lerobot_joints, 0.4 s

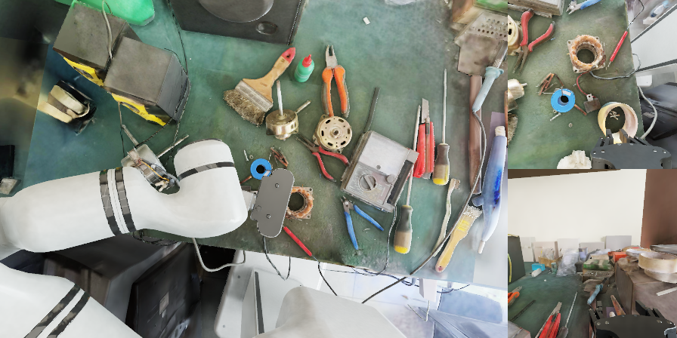R joints -10 122 -55 -104 -103 -61 118, 421 -330 148, 93 24 -27, 25 -97 0, 64. L joints -45 -41 134 122 79 76 -148, 176 277 96, -15 0 -99, -99 -2 15, 20. Camera 235 240 692, 5 0 -100, 31 -95 2
{"right_j1.pos": -9.8, "right_j2.pos": 121.6, "right_j3.pos": -54.6, "right_j4.pos": -104.1, "right_j5.pos": -102.9, "right_j6.pos": -60.6, "right_j7.pos": 117.6, "right_grip.pos": 100, "left_j1.pos": -45.4, "left_j2.pos": -40.8, "left_j3.pos": 134.4, "left_j4.pos": 122.1, "left_j5.pos": 78.7, "left_j6.pos": 76.5, "left_j7.pos": -148.2, "left_grip.pos": 31}

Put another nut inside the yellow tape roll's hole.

{"right_j1.pos": -9.8, "right_j2.pos": 121.6, "right_j3.pos": -54.6, "right_j4.pos": -104.1, "right_j5.pos": -102.9, "right_j6.pos": -60.6, "right_j7.pos": 117.6, "right_grip.pos": 100, "left_j1.pos": -44.8, "left_j2.pos": -49.1, "left_j3.pos": 142.0, "left_j4.pos": 111.7, "left_j5.pos": 92.3, "left_j6.pos": 68.0, "left_j7.pos": -140.7, "left_grip.pos": 30}
